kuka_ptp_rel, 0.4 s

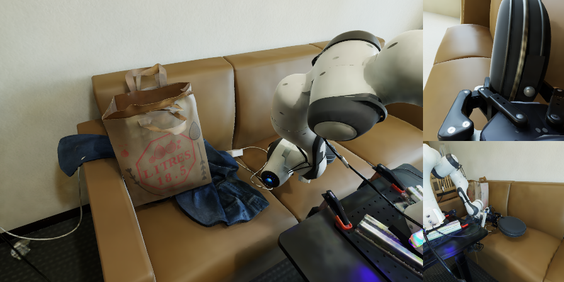R joints 43 86 -27 -102 -74 134 79, 493 -132 95, 39 -88 -27, -24 19 -95, 76. Camera 32 617 802, 64 -39 -67, -47 -88 6

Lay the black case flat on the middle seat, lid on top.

PTP_REL {A1 -1.12, A2 1.58, A3 1.18, A4 2.34, A5 -0.21, A6 -2.07, A7 -0.22}
GRIP(35.0)
